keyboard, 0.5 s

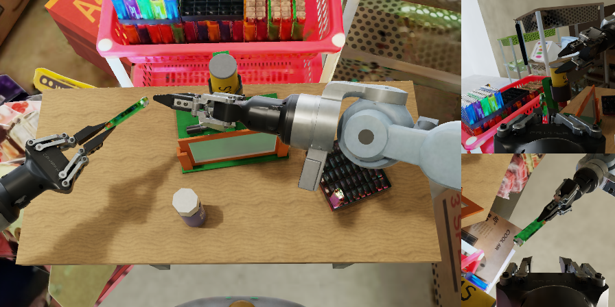R -117 568 291, -96 10 25, -22 -85 -48, 43. L -215 616 268, 70 22 68, 65 21 -73, 9. Camera 1364, -4 94 34, 100 4 0

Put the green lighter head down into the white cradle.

R> d34 r9 w6 i13 q1 l13 L> d25 f22 w26 k11 e8 j14 x9
